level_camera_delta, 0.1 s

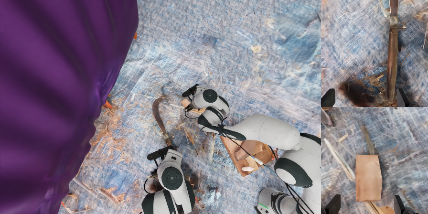R 208 1191 346, -9 98 15, 82 -1 57, 79. L 28 990 -29, -4 100 8, 93 0 38, 89. Camera 1258, 0 96 27, 100 0 0

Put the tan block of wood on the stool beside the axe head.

R487527513502501503499 L500500500500500500499
